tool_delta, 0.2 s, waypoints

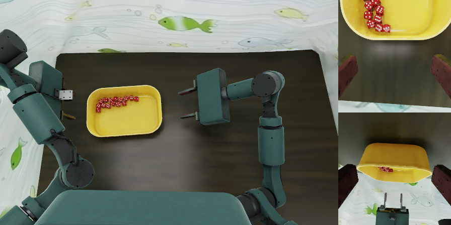R 46 749 277, -77 64 2, 4 8 -100, 68. L -298 717 262, 28 96 4, 8 2 -100, 67. Camera 839, 0 95 32, 100 0 0

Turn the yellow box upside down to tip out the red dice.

R493495517499493508498 L495503515498500499499
